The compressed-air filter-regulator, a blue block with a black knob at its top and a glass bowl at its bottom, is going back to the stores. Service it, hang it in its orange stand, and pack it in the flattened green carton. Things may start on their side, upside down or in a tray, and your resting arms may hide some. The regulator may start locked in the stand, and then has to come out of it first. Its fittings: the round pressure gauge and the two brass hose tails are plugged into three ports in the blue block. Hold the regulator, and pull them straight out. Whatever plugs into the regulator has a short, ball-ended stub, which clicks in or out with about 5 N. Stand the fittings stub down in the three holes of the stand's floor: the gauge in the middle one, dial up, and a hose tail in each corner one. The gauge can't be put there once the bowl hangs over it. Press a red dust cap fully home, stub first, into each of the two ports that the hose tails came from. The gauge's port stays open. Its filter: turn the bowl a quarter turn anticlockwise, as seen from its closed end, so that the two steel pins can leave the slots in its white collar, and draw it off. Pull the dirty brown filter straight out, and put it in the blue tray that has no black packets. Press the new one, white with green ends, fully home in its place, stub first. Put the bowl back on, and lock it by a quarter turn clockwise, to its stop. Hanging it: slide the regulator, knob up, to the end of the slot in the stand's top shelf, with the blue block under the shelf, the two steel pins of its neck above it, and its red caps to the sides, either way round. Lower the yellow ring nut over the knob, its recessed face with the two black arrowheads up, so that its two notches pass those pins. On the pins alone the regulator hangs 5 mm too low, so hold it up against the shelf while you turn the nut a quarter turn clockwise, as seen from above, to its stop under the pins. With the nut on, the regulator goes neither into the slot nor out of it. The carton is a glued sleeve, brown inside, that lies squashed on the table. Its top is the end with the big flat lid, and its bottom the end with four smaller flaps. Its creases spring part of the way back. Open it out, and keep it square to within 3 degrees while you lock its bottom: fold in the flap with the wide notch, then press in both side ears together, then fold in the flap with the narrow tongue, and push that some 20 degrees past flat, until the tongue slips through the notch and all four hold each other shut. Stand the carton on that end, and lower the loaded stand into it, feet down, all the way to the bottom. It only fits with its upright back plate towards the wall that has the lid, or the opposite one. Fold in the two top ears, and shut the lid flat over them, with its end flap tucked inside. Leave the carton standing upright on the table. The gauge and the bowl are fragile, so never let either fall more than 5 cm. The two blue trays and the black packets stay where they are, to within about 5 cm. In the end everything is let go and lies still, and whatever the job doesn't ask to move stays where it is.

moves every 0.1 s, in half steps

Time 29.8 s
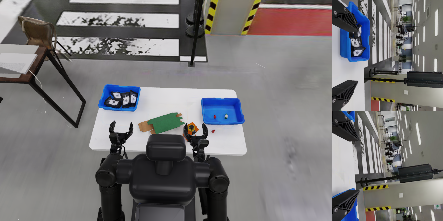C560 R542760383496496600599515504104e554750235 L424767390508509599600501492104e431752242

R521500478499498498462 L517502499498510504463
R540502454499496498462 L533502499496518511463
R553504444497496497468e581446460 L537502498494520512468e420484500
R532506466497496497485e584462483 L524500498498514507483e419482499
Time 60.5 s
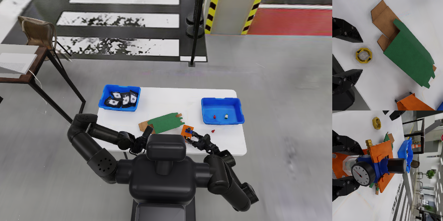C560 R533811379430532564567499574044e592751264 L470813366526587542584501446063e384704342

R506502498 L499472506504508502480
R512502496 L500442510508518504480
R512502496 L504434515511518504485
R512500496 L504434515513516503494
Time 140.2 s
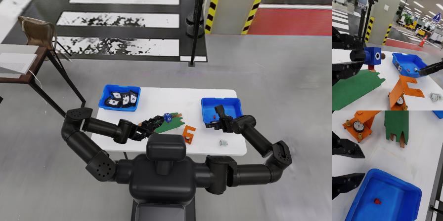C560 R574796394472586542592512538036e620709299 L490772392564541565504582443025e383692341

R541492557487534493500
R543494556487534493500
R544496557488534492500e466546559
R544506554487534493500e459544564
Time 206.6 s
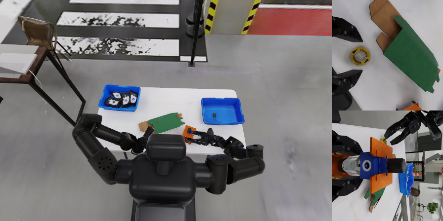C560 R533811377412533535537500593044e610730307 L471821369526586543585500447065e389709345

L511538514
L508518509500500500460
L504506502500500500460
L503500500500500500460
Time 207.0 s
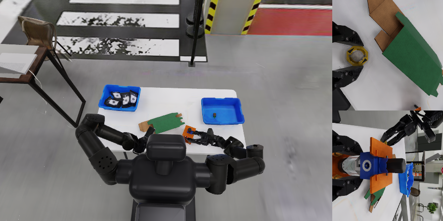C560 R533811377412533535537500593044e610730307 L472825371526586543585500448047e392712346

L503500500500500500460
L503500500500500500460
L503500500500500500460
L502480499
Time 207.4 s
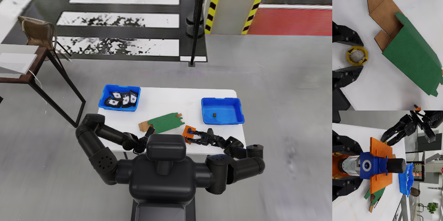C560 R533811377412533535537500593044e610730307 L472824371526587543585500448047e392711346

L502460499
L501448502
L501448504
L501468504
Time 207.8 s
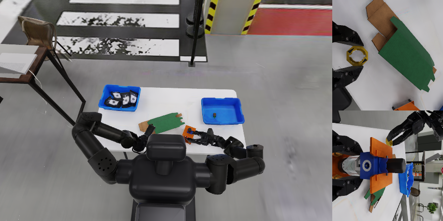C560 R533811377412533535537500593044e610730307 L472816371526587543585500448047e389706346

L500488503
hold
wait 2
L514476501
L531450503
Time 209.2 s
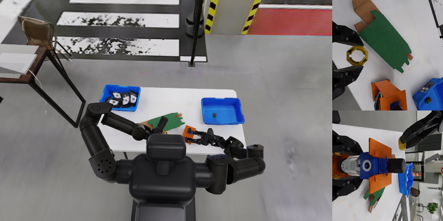C560 R533810377412533535537501593044e610729306 L494792373523587544588501452047e403699356

R501494502 L564456509502496499490
R500494500 L564458509
R500496500 L564458509502496499490
L564458509
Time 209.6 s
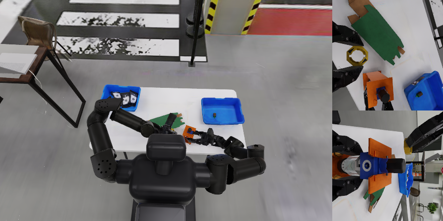C560 R533810377412533535537501593044e610729306 L507784374522587545589501455047e414697360

L565458507502496499490
L564458509
L568460507500496497490
L566460508502496499490
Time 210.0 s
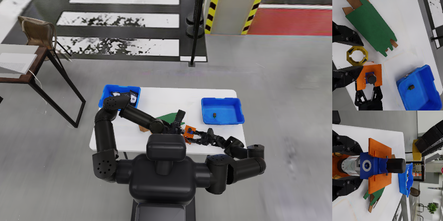C560 R533810377412533535537501593044e610729306 L519776375520587546591501458047e426694363

L566470508500496500490
L563478508500496500490
L552484507
L542486504502498499490
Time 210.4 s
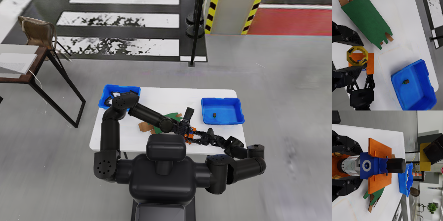C560 R533810377412533535537501593044e610729306 L530772376519587546592501460047e437693364

L527492504
L518506500e523492499
L514514501499498498490e520496499
L507522502
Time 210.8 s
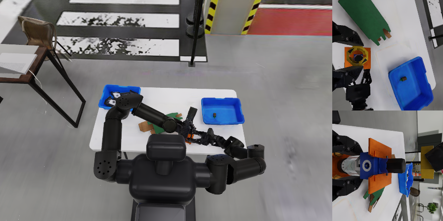C560 R533810377412533535537501593044e610729306 L535772377520586546592500461047e441692364

L504522502
L504520499
L504520499
L504520499
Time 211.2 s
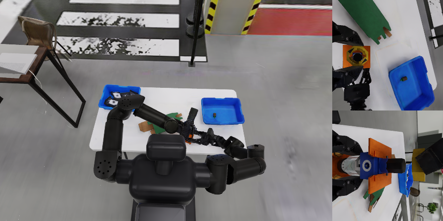C560 R533810377412533535537501593044e610729306 L536775377520586546592500461047e443694364

L503518500
L500512500
L497510500
L496508498
L496508498
L497508500
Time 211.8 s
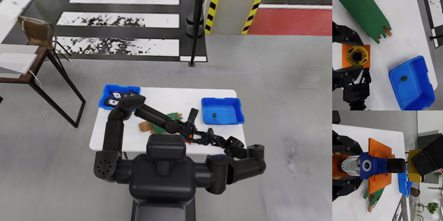C560 R533810377412533535537501593044e610729306 L537776377520586546592500461047e444694364

L496508498
L499504498
hold
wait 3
L502506499501498502490
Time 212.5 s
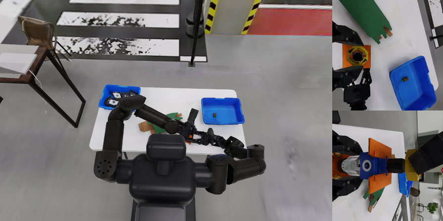C560 R533810377412533535537501593044e610729306 L537777377519586547592500461047e444695363

L504512499
L506516498504500502490
L503510500
L502506499
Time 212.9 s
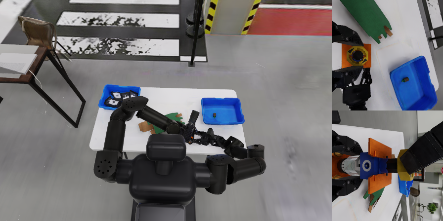C560 R533810377412533535537501593044e610729306 L537779377518586548592502462047e447696363

hold
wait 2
L498502501
L498506501
L498508501
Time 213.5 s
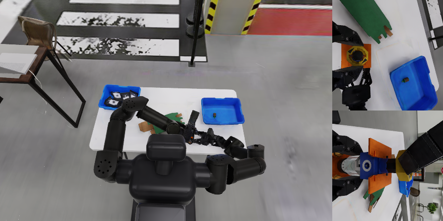C560 R533810377412533535537501593044e610729306 L537780377518586548592502462047e447697363

L498508501
L500510500
L500514500e497524500
L500514500e496526498
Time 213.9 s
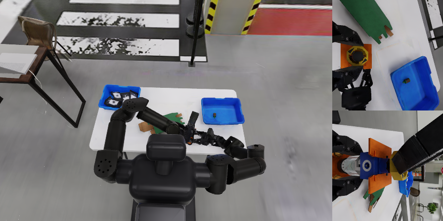C560 R533810377412533535537501593044e610729306 L537783377518586549592503461047e447699363

L502510499
L503506503
L503506503
L501510502
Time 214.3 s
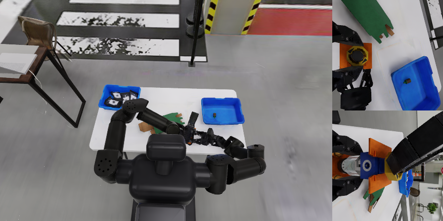C560 R533810377412533535537501593044e610729306 L537785377518586548592502462047e446701363

L500514500
L500512500e496522498
L500512500e495524497
L501510502
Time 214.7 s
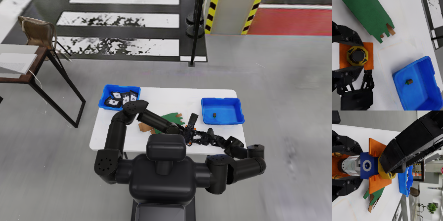C560 R533810377412533535537501593044e610729306 L537788377518586549592503462047e446705362

L501508502
L501508502
L500500500
R497496500 L500500500
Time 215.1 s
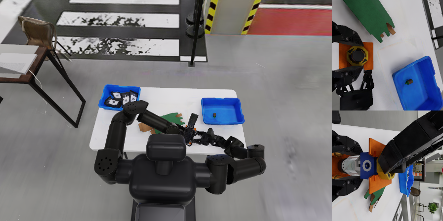C560 R533810377412533535537501593044e610729306 L537789377518586549592502462047e446705362

R497496500
R497496500 L500498500
R496496501 L499496498
R497498500 L499494498
L499494498
L500496500
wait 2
L502496499499516498490
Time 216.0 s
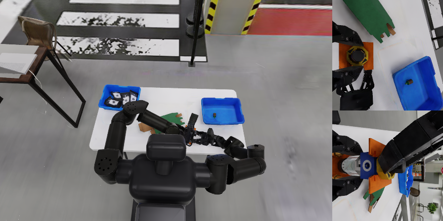C560 R533810377412533535537501593044e610729306 L537788377519586548591502460047e446705362

L502496499500532500490
L501496502500536500490
L500498503500538500490e470488504
L498498501501538502490e470494501
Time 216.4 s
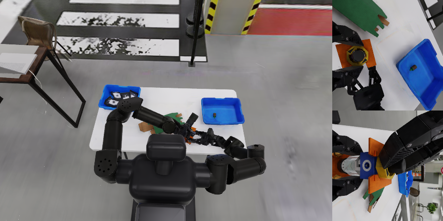C560 R533809377412533535537500593044e610729306 L537788377531586541577502437047e440700364

L501498502498536501490
L503498500498536501490
L501496502500536500490
L500498503500536500490e484488500
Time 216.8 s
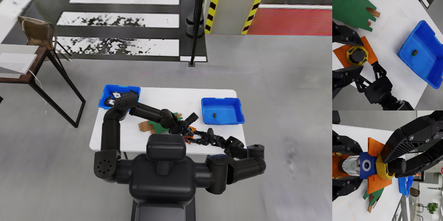C560 R533809377412533535537500593044e610729306 L538788376540587530557502418047e437696364

L500498503500536500490e487494500
L503496500500536500490
L501496502500536500490
L501496502500536500490
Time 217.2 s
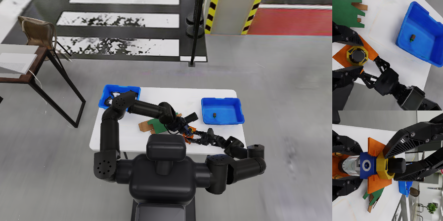C560 R533809377412533535537500593044e610729306 L538788376547587517533501406047e435693364

L498498501500536500490
L498498501500536500490e500496500
L500498500500536503490e500500500
L503496500498536501490
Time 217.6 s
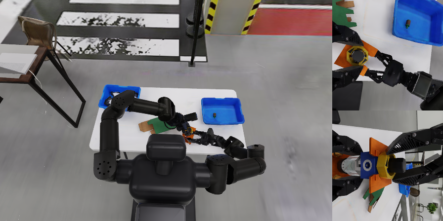C560 R533809377412533535537500593044e610729306 L538788376549587504506501400047e435691364

L504498499500536500490
L503498500500536500490
L502498499500538500490
L503498500500538500490
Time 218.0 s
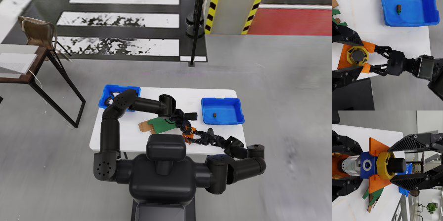C560 R533809377412533535537500593044e610729306 L538788376548587490479500402047e437690364

L503500500500536500490e510512500
L503500500500536500490e508518501
L503498497497536500490
L503498497500522500490
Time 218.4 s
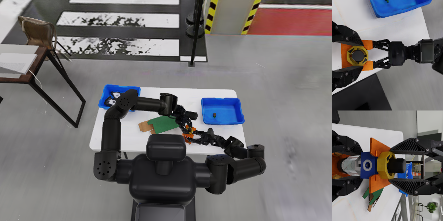C560 R533809377412533536538500593044e610729306 L538788376543587478456499410048e440691364

L503500497500506500490
L503500495
L503498495
L502498493
L502498496
L502498496
L502498496
L502498496
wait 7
L501500502500496500490
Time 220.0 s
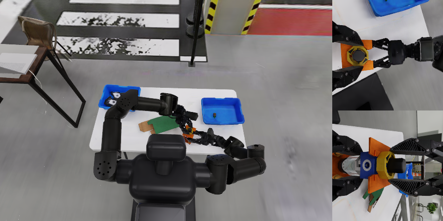C560 R533809377412533535537500593044e610729306 L538788375543587477454499411048e440691364

L501500502500492500490
L501500502500494500519
R501496504 L501496504502498499519
R499496506 L499496506502498499516
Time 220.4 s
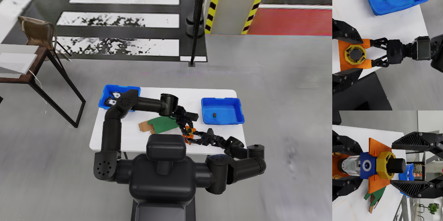C560 R533810376412534534537501593044e610729306 L538788374544587477455499411061e440691364

R499494506 L496500511503496500507
R498494504 L496502514
R498494504 L498500507e494510499
R500496503 L499500506
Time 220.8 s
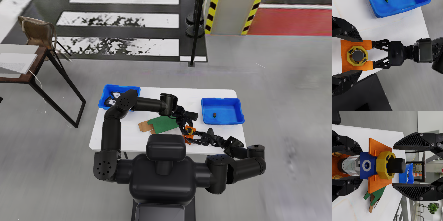C560 R533810377412533535537501593044e610729306 L538788375544587479457500410065e439691364

R500496503
hold
hold
L485476507
L472448513
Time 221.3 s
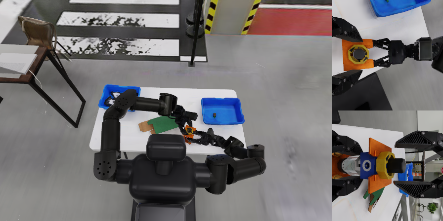C560 R533810377412533535537501593044e610729306 L536785375543588479457500410065e437690364

L477446519
L465462513506498498460
L442472508511496494460
L446478510511494494463e427492490
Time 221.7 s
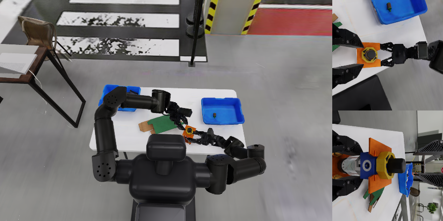C560 R533809377412533535537501593044e611728306 L527777379546587484459506409033e426685363

R504492505499506498490 L443496506513494494481e427500487
R506484508499510498490 L439502498516494492492
R506480508500512500490 L432508499516494495500
R506488508500514500490 L426514498516494495500
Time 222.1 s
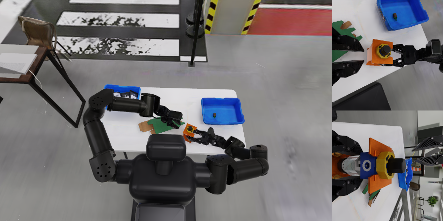C560 R534806379415533542544500590044e613726304 L516776380552585498464519409020e410684358

R508494509500516500490 L423514498518492493500
R509500508500514500490 L426516498516492495500
R508502506500514500490 L429518496518494493500
R510502510499516498490 L426518498519492492500
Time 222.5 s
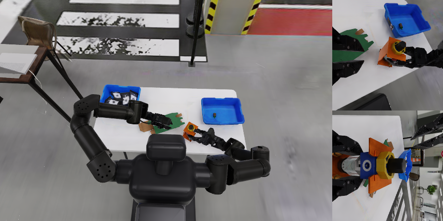C560 R536806382421533551554500584044e614724302 L502778381557581513471535411020e394686350

R508502506497516500490 L428522494516492495500
R509502508498516501490 L432528493518492493500
R509502508500516500490 L431534494519492492500
R509502508500516500490 L436540488515492493500
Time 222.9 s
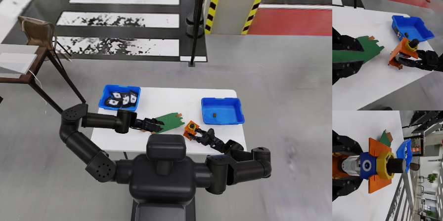C560 R538806385428533561564500577044e615724301 L489782382561574529479550416020e381690340

R509502508500516500490 L441546488515492493500
R510504510499518498490 L443554490516490492500
R508502506499514498490 L451550488512492496500
R507500505498514501490 L457556486512492496500
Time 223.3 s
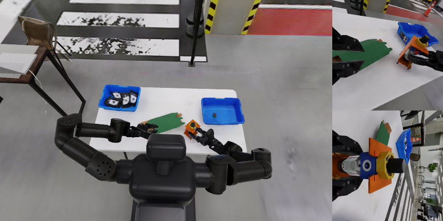C560 R540806387436534569573500568044e615724300 L480790382563565542487562423020e375696332

R510502510500518500490 L460562492519492492500
R509504508500514500490 L459564484512494496500
R504510505500512500490 L462564485509494495500
R505512506500512500490 L465558492513492494500
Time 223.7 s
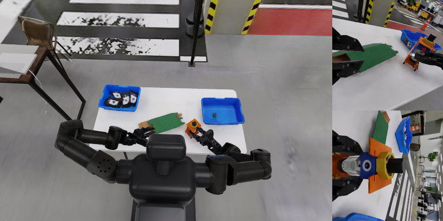C560 R543807390444534576580500560044e615725299 L473799382565555553495572431020e374703329

R503512503500510500490 L466564484510494497500
R503508503 L482540484
L484534487503498500500
L487530493507498496500
